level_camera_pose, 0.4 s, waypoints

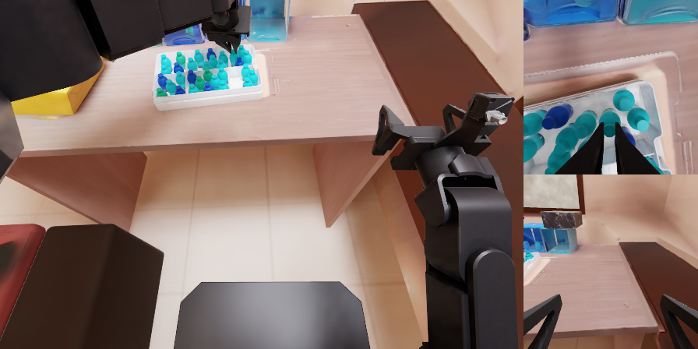R 247 277 274, 2 4 100, 100 -2 -2, 99. L -75 345 564, 3 94 34, 100 0 -8, 11. Base. Camera 400, -1 87 50, 100 1 0
R562569318502504600600498498099 L481586391503594534600500492011 B500500500

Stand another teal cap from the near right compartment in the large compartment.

R562569319501505600600498499099 L481587391503594534600500492005
